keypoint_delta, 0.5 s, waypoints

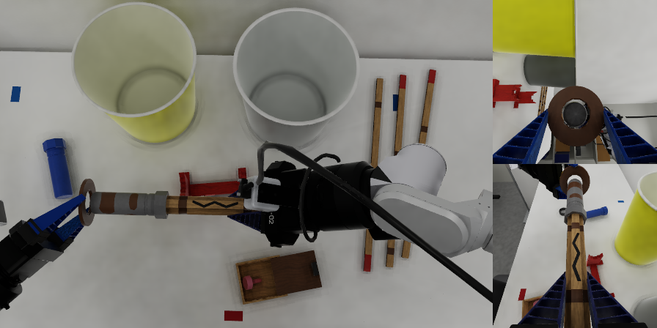R -20 813 133, -82 58 2, 2 0 100, 28. L -250 810 137, 72 -1 70, 0 -100 0, 74. Camera 1034, 0 97 24, 100 0 0

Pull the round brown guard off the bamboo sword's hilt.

R500500500500500516499500485 L492501500501514499500488499
